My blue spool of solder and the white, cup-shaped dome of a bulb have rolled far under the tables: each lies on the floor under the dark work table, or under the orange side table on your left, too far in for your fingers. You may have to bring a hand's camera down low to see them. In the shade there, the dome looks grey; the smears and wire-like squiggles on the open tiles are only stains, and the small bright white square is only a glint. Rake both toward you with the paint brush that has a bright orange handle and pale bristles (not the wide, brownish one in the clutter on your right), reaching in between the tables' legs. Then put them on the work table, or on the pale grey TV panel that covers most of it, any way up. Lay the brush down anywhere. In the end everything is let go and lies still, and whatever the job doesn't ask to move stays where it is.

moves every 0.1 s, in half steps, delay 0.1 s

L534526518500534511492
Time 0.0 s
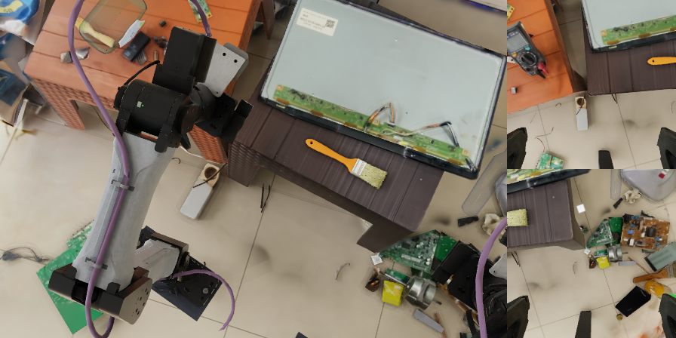C575 R586688267524589538583501444090 L484687336525587542585501447090

L567550535499570522492
L595578545496592528486
L606586544498600525490
L610582534501602517486
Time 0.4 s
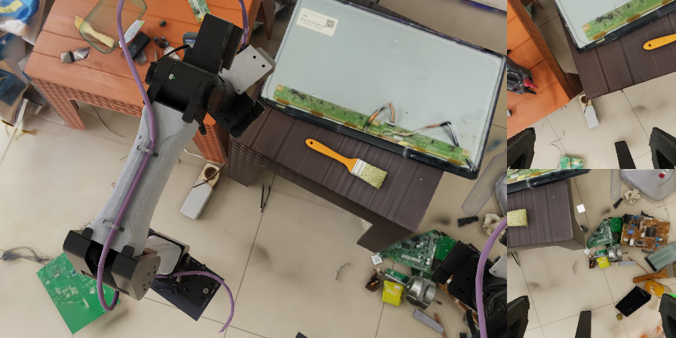C575 R586688267524589538583501444090 L493697341525593529565506424076

L610578525503602512491
L610584514501604508486
L612590507500604506490
L608598493497604503489
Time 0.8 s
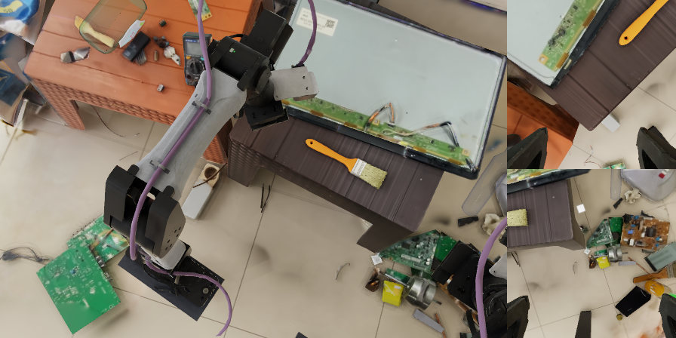C575 R586688267524589538583501444090 L509714344525596511520506402059

L607602485496604502494
L599610471493596499500
L593614463488588498500
L563574469490560496500
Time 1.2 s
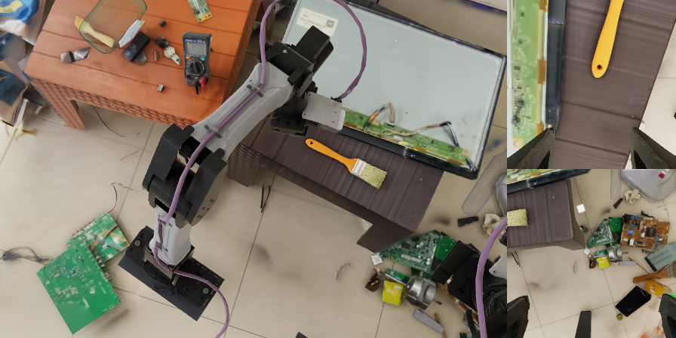C575 R586688267524589538583501444090 L524734341522597494471501404051

L535534481493534494500
L517496493497516493500
L511486495499508492500
L508486494497506493500
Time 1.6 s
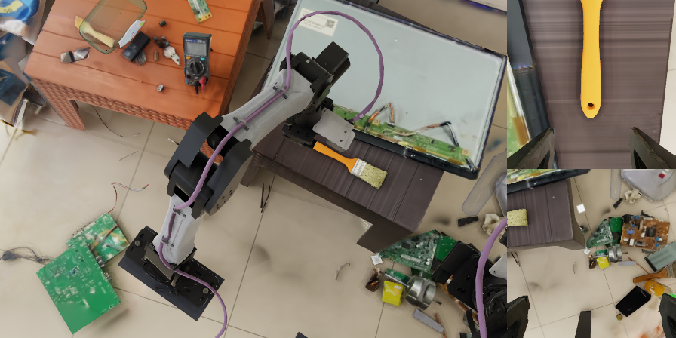C575 R586688267524589538583501444090 L530742338519597488453499412051

L505488491496504495500
L503488492496502495500
L501490493
L500494494
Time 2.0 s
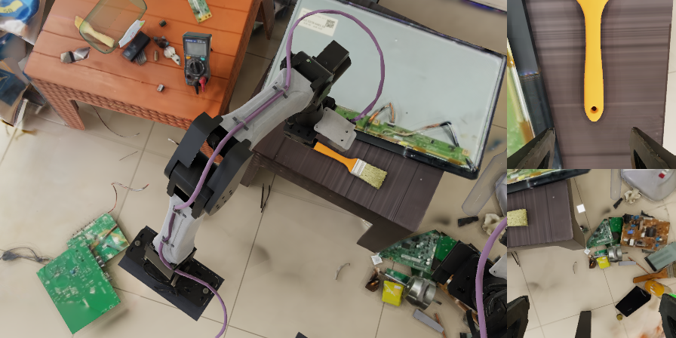C575 R586688267524589538583501444090 L531742338521597488451500413051

L496494495
L497496499
L497496499
L498496501
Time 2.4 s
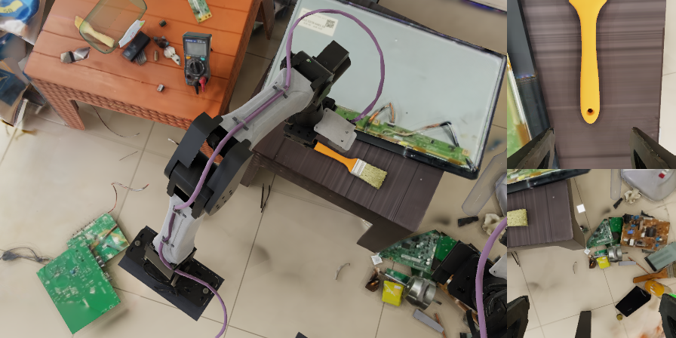C575 R586688267524589538583501444090 L531741337522597486451498413051

L499496503
L499496503
L499496503
hold
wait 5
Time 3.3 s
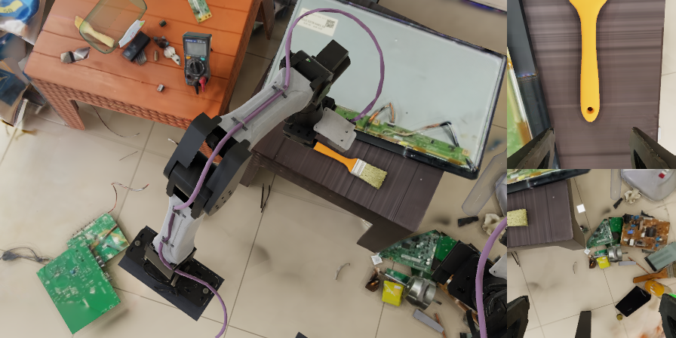C575 R586688267524589538583501444090 L531741337522597486451498413051

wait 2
L509524501
L520546500502498499500
L523562497
L518578492
L512578488496500506500
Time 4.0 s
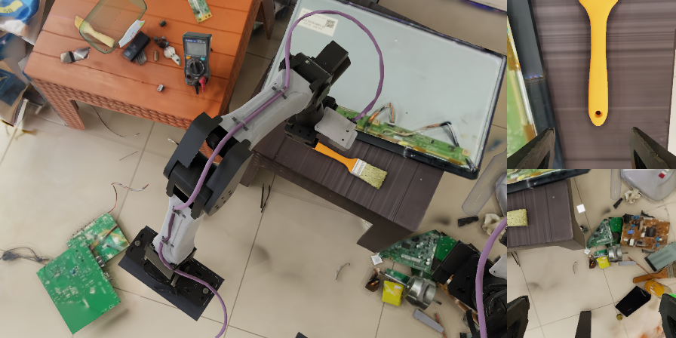C575 R586688267524589538583501444090 L532743339524596488452502412051

L508574488494500507500
L503564488494500507500
L499554487494500507500
L499546487494500507495
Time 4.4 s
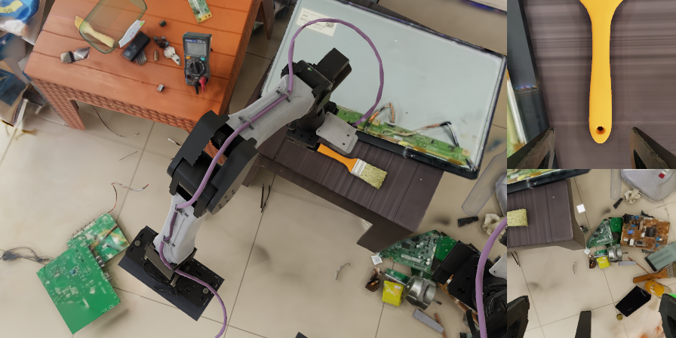C575 R586688267524589538583501444090 L533747338525596489452502412051

L500544489494500507495
L498544486494500507494
L496544486494500507494
L496538486494500507494
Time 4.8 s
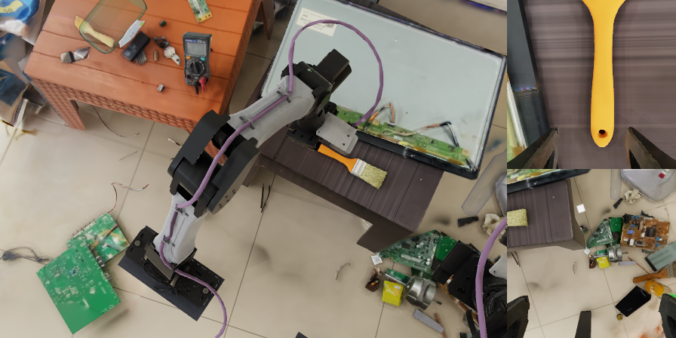C575 R586688267524589538583501444090 L533749338525596489452502412044

L498522494496500506494
L500508500499500503494
L501498502503500501494
L502496504502500499494
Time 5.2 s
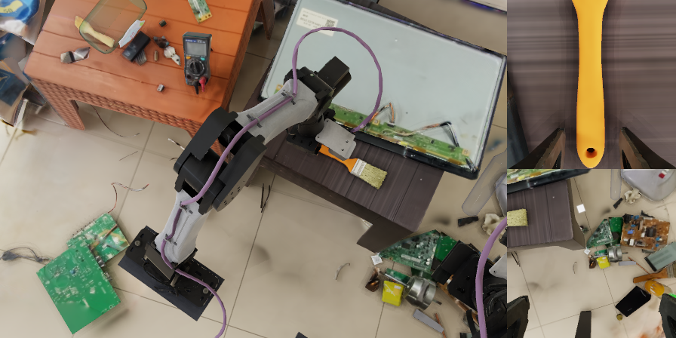C575 R586688267524589538583501444090 L533753336522597486452498412036

L501496502502500499494
L501496502500500500494
L501496502500500500494
L501496502500500500494
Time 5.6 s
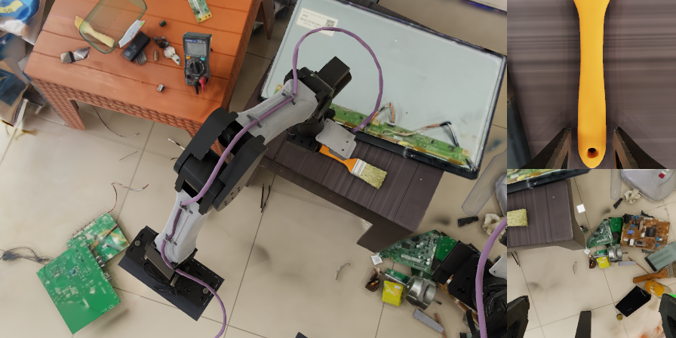C575 R586688267524589538583501444090 L533753337522597486452498412027

L501496502500500500494
L501496502500500500494
L501496502500500500494
L500496500500500500494
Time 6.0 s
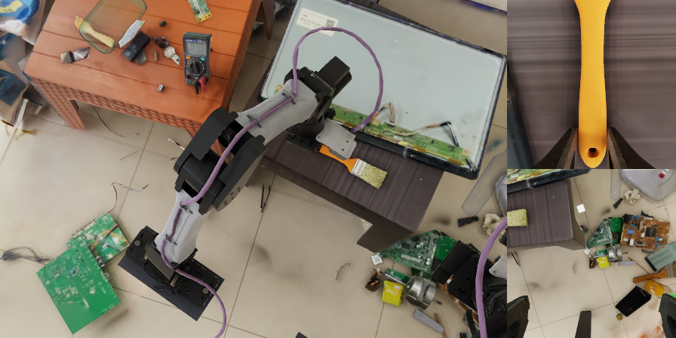C575 R586688267524589538583501444090 L533753337522597486452498412020

L499498498500500500494
L499498498500500500495
L499498498500500500495
L495474489498502501507
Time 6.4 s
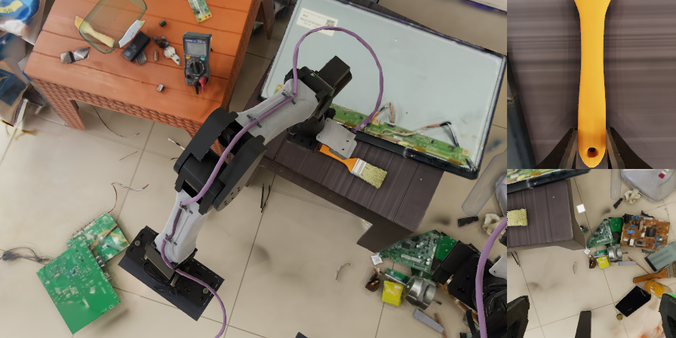C575 R586688267524589538583501444090 L533753337522597487452499412018

L491448478497504503500
L484438448496508506500
L480430422497512508500
L459450393500514515500
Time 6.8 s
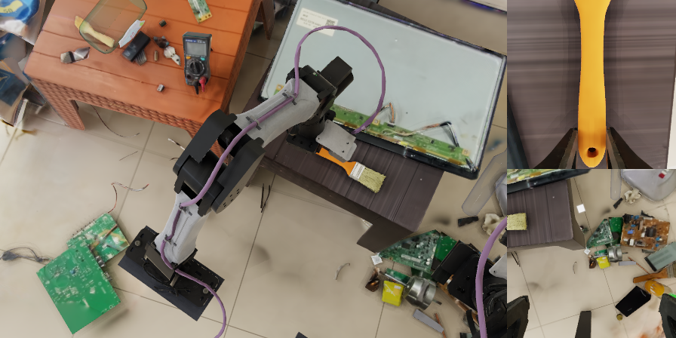C575 R586688267524589538583501444090 L532751334519597484451495413018

L436480375500512526500
L410530386507500538500
L399562410518488547500
L399590447535470546500
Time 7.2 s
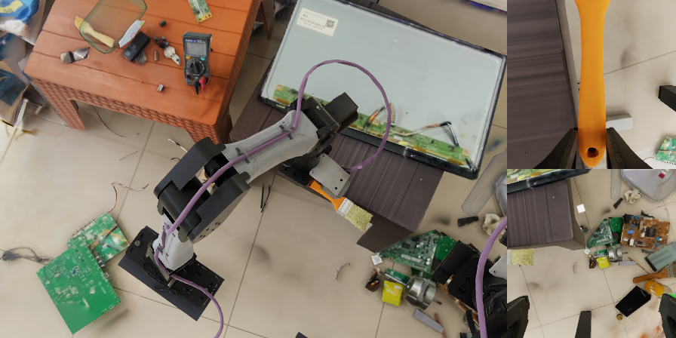C575 R586688267524589538583501444090 L523748313503598483446487417018

L409604475549458540500
L430610493560442524500
L451608501569430508500
L483602501564418488500
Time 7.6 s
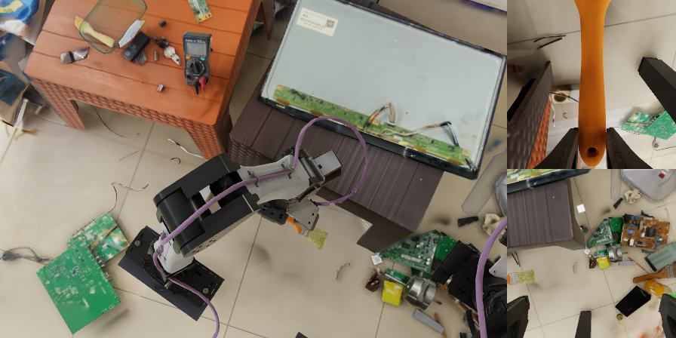C575 R586688267524589538583501444090 L506765303479598498463490408018

L505596496558410473500
L531586487543404458500
L547574478534400447500
L569558469519398438500
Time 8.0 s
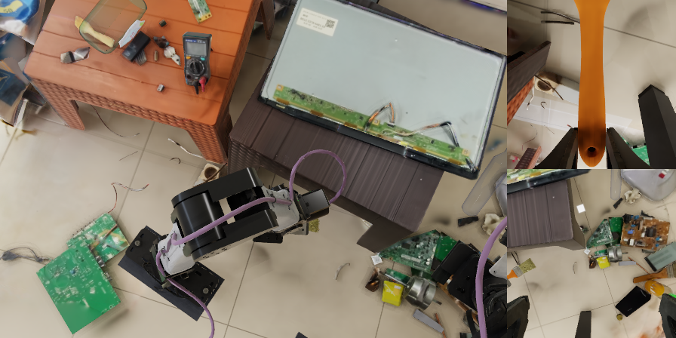C575 R586688267524589538583501444090 L502780298482597514501514401018

L583546460506398432500
L590532455496412434500
L589522454489424437500
L563512469489448455500
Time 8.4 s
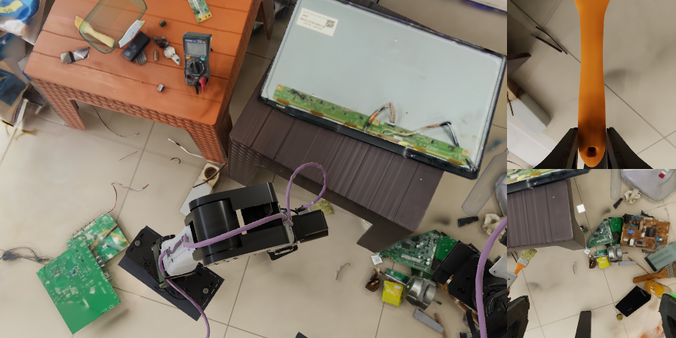C575 R586688267524589538583501444090 L512787291502599515546512412018

L537506484492466471500
L519502499497480484500
L507502501501490491500
L498504501500494496500
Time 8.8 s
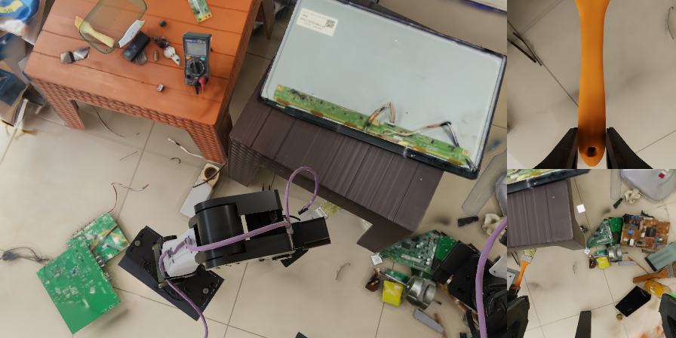C575 R586688267524589538583501444090 L518788288514598512560501420018

L496504502
L496504502
L496502502
hold
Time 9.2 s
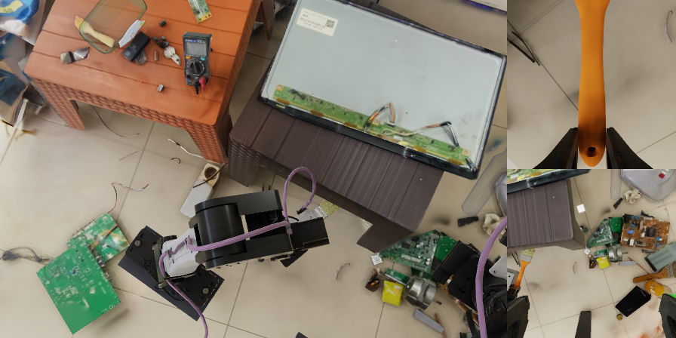C575 R586688267524589538583501444090 L518788288515598512563500422018

hold
hold
hold
L497466503503500501500
L496432506505500502500
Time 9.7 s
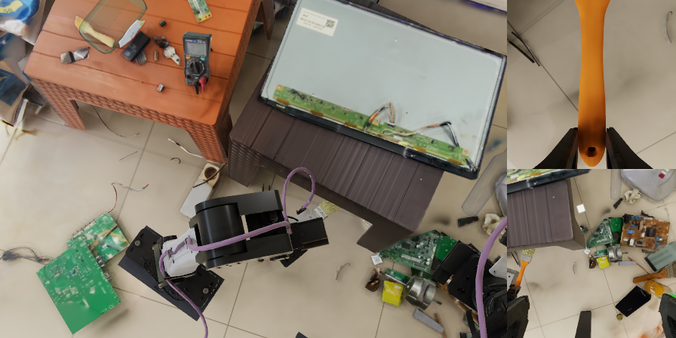C575 R586688267524589538583501444090 L518788288515598512563500422019

L506400515515500489500
L516384522524500479500
L518390527530500472500
L525394533533500471500
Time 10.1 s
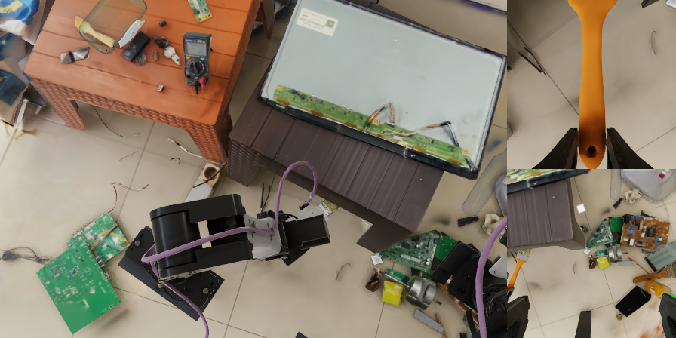C575 R586688267524589538583501444090 L521774289524595518562499422019

L538400538533498466500
L548400542533498464500
L536428535526500474500
L528452525519500483500
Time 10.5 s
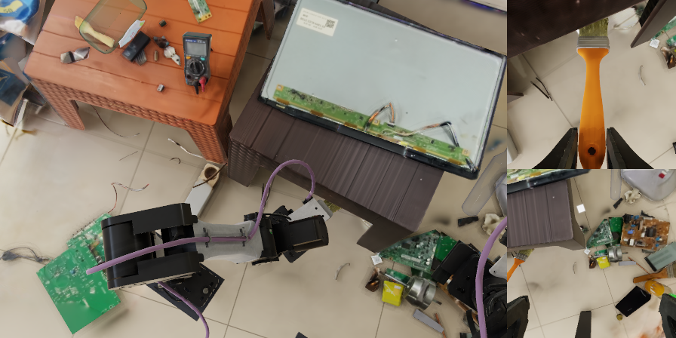C575 R586688267524589538583501444090 L525761293538588529563499422019

L519492499507506486500
L515522474499510483500
L525554450486520482500
L537576434475528482500
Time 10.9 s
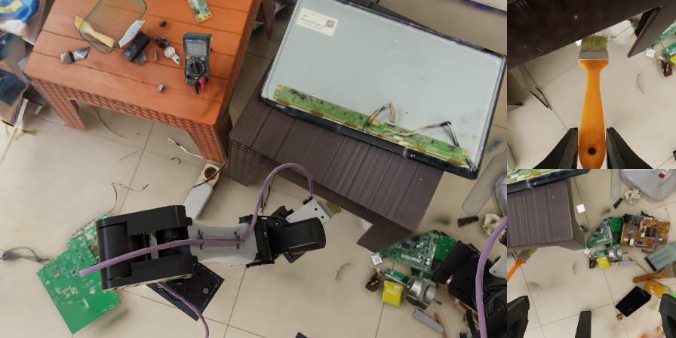C575 R586688267524589538583501444090 L525762292542586529561498421019

L555586446475526478500
L570586460479520472500
L568580502505502470500
L567570539528484469500
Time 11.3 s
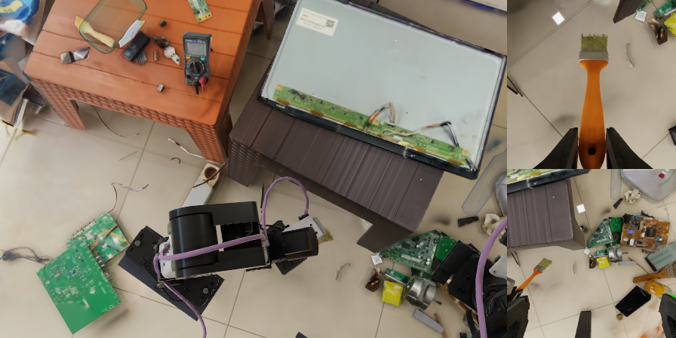C575 R586688267524589538583501444090 L524783284540591514554489417019

L578538578556468463500
L591510607577456456500
L604478617590450447500
L599460615597446442500
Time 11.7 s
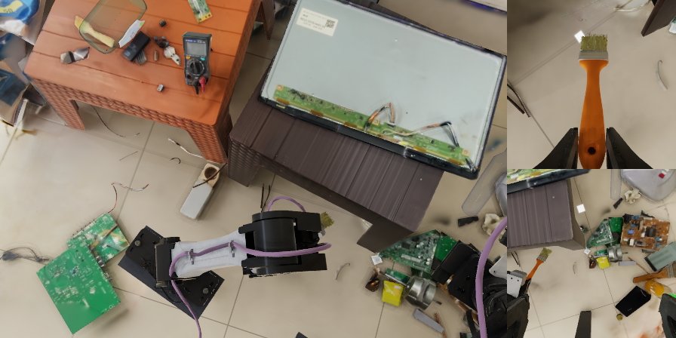C575 R586688267524589538583501444090 L529797292542582538562504422019

L583464598592442441500
L566472585588440441500
L544498568574440443500
L523518555562440446500
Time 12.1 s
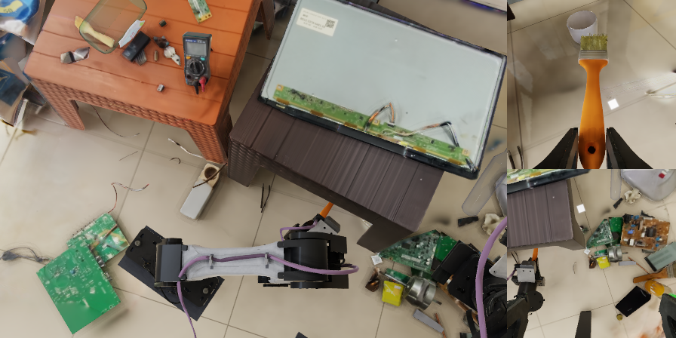C575 R586688267524589538583501444090 L541800303546551572577516439019

L508542544545446453500
L503560533533452455500
L496534521522466469500
L490506513515478483500
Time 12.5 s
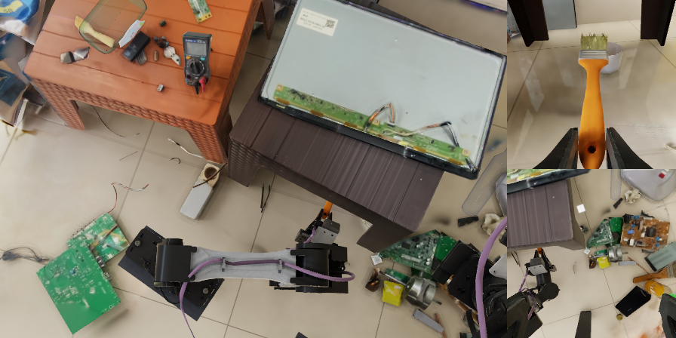C575 R586688267524589538583501444090 L547812310534519592593505464019

L488480507509486492500
L491480504507490495500
L494486502505494496500
L496488502504494498500
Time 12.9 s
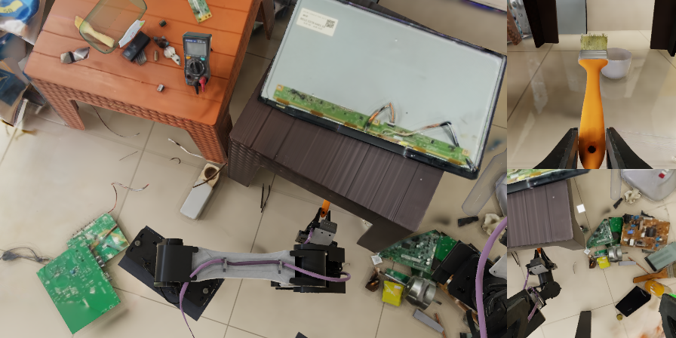C575 R586688267524589538583501444090 L545813311529515594595503470019

L498490501
L500492500
L504494498
L506496498
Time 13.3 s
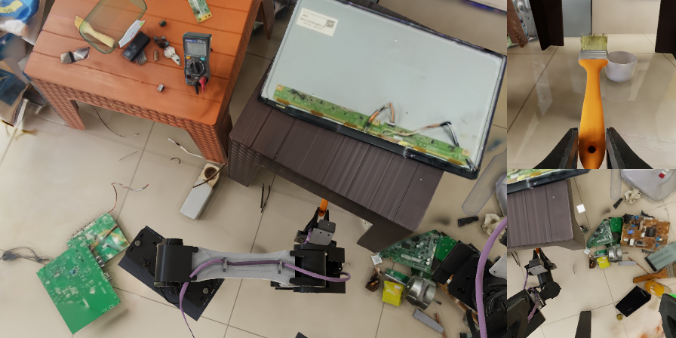C575 R586688267524589538583501444090 L544812312527513595596503472019

L506496498
L506496500
L506496500
L506496500
L506496500
L506498500
L504498500
hold
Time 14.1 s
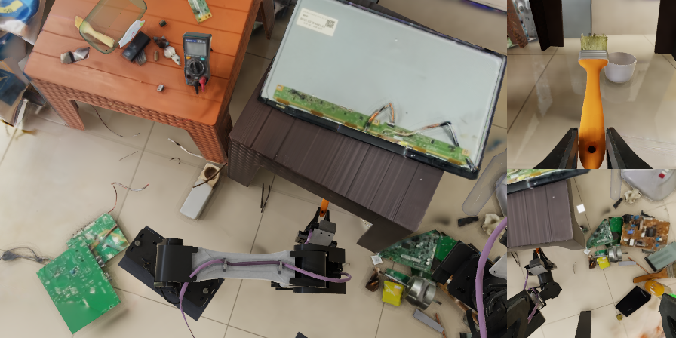C575 R586688267524589538583501444090 L545811311527513595596503472019

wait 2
L517492480486520519500
L535482459471540538500
L533464445461548547500
L524460440457544547500
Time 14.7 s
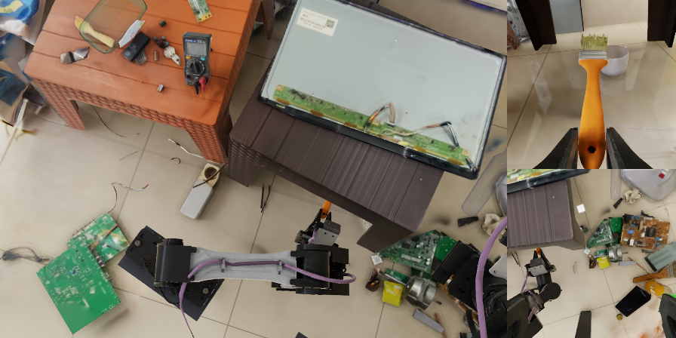C575 R586688267524589538583501444090 L546809310531519593594511466019

L492456440457532536500
L459454444457522531500
L427442446458508518500
L409432449457496507500
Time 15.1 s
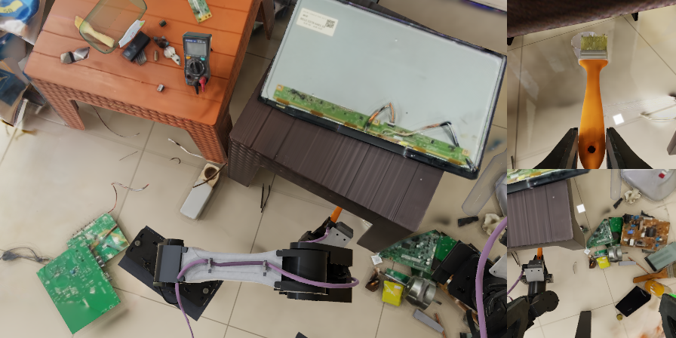C575 R586688267524589538583501444090 L547794300542545579582517446019

L414432450462492499500
L427434451466492491500
L454444469476496495500
L472452490485498500500
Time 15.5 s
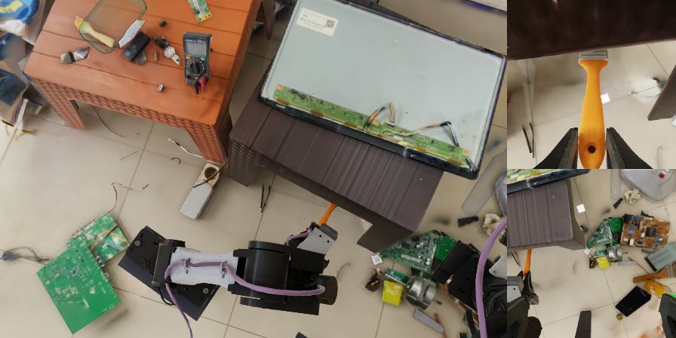C575 R586688267524589538583501444090 L536778292544556570583505444019

L491460508492498506500
L496466517495500509500
L499468524498498505500
L503466527500496504500
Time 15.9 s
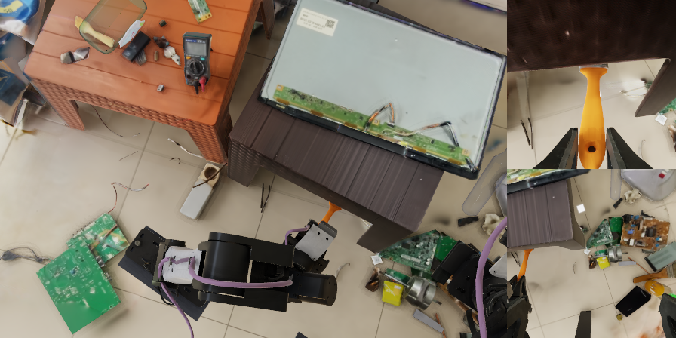C575 R586688267524589538583501444090 L536769292546559566582500443019

L502478521
L500490515
L502498510
L503500507
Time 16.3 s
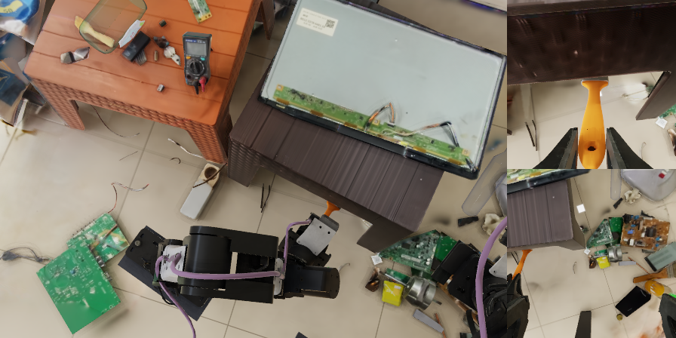C575 R586688267524589538583501444090 L535766294544560566583500444019

L505500507
L505498507
L505498507
L502500506
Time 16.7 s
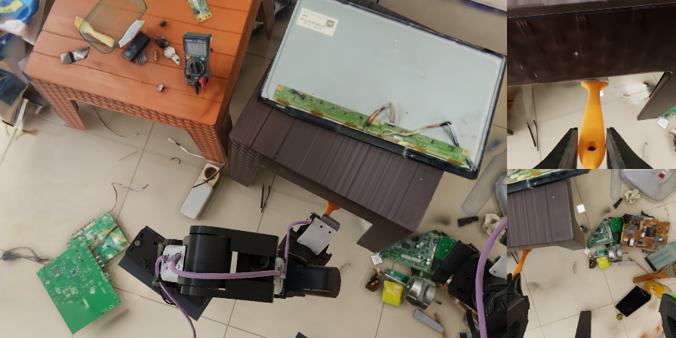C575 R586688267524589538583501444090 L536766294544560567583501444019

hold
hold
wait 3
L497524488503500497490
L495546478504500494490
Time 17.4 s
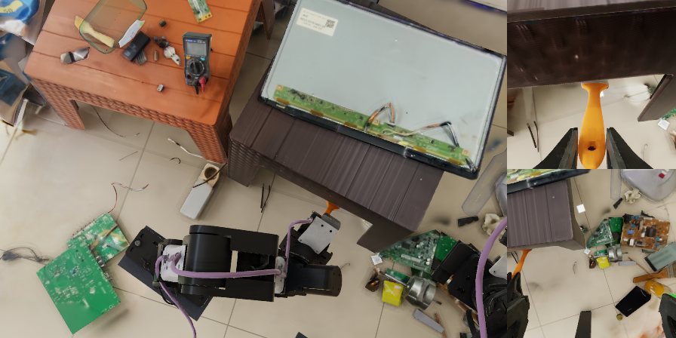C575 R586688267524589538583501444090 L536765295543560567583502445019

L509568485510500498490
L526572495514502498490
L535544505512500493490
L544534516517498489490
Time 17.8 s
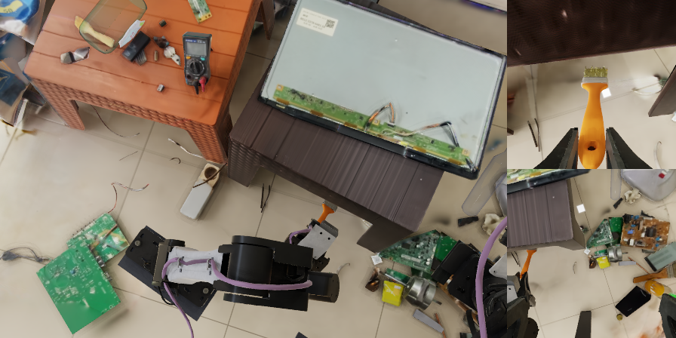C575 R586688267524589538583501444090 L536777294541559570583508444018

L545534529522494486490
L539540531524494490490
L526548541527490491490
L520548546530486489490
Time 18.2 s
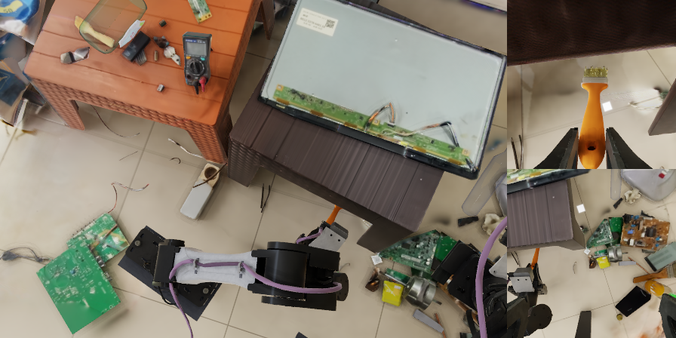C575 R586688267524589538583501444090 L544785297543550575584510446018

L516546543528486490490
L510550539529484486490
L507552536529484481490
L505544526525486481490
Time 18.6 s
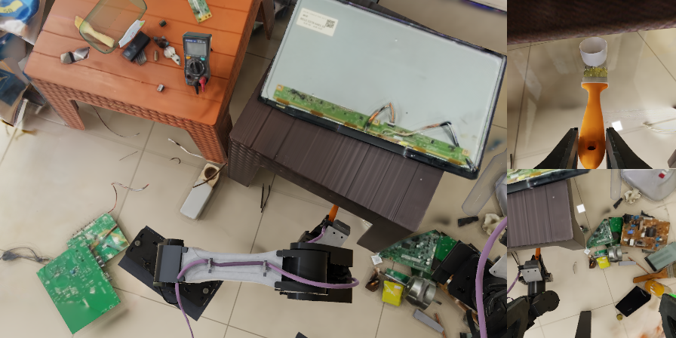C575 R586688267524589538583501444090 L548795303539537584588512454018

L488548529522484480490
L482546534523482477490
L483534527517484480490
L475536534514484487490
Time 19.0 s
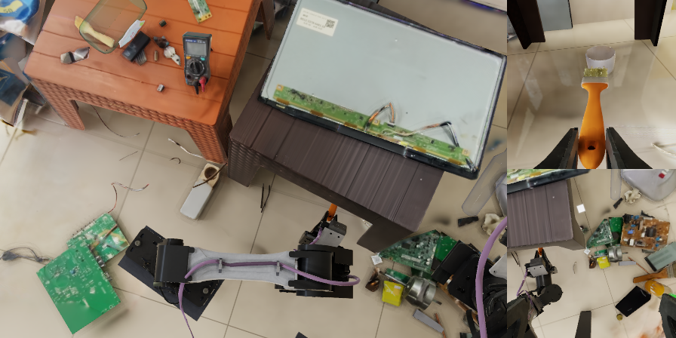C575 R586688267524589538583501444090 L548806308535523591592508462018

L477532542512484488490
L495532561509488490490
L504528572503494497490
L506514554
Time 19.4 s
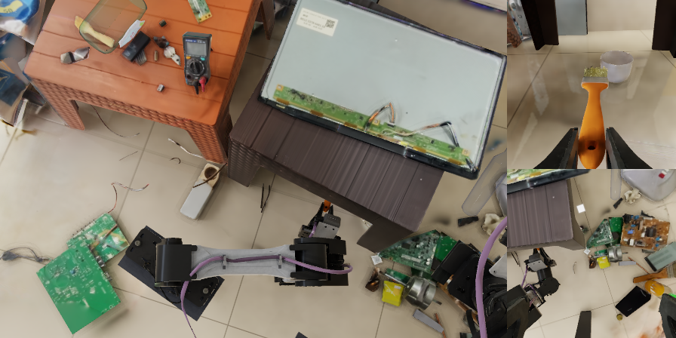C575 R586688267524589538583501444090 L547811314529516594595504470018

L523510553497506499490
L527516554498510501490
L524520542496512502490
L518522549497514503490
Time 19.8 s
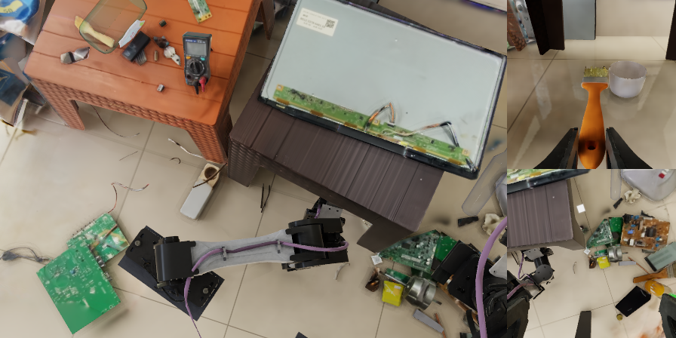C575 R586688267524589538583501444090 L550811328524514596597502476018

L515522546498514505490
L518524542498516505490
L515520524497516503490
L511516517499514503490
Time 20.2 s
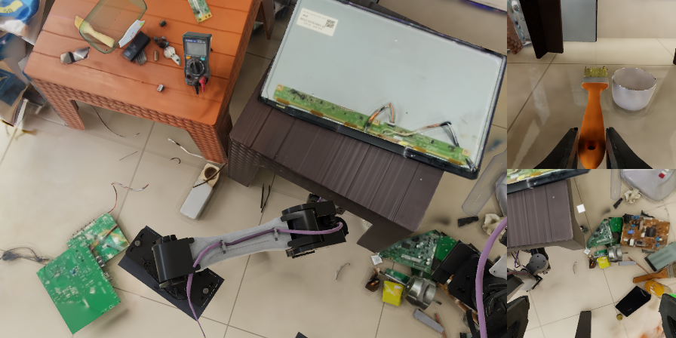C575 R586688267524589538583501444090 L552813338524514596597503476018

L510516513498512501490
L508514514500512500490
L504514516500510500490
L503514512500510500490
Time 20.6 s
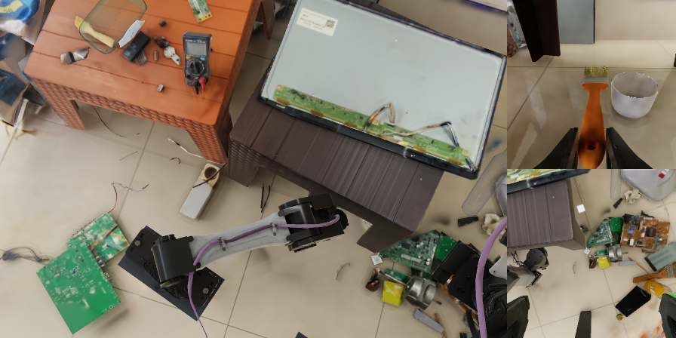C575 R586688267524589538583501444090 L553813342525514596597503475018

L505514507499510498490
L504512505499510498490
L505510507499510498490
L503510503499510498490
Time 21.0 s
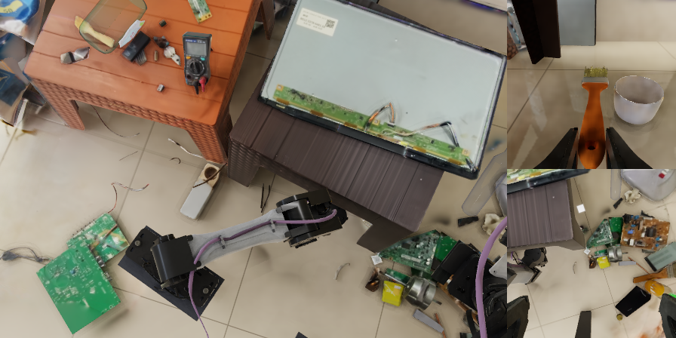C575 R586688267524589538583501444090 L553813345524513596597503475018

L504512498499510498490
L503514492499510498490
L503514488499510498490
L502512488497510499490
